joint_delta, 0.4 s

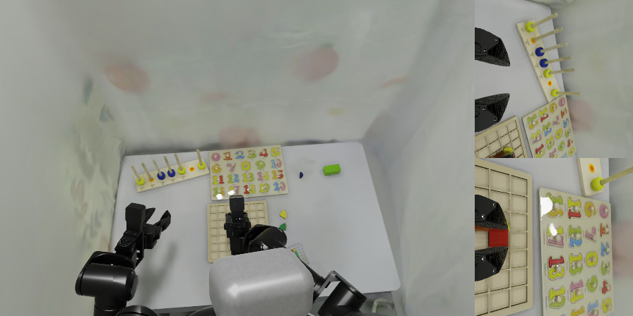R joints -25 -6 52 -84 -59 34 -57, 484 56 21, 64 7 -77, 10 -100 -1, 24. L joints 18 20 21 -145 27 73 -7, 422 304 188, 78 -14 -61, -18 -98 0, 39. Camera 3 19 1287, 50 3 -87, 3 -100 -1

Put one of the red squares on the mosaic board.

R497498501499500498499489 L500500500500500500500501
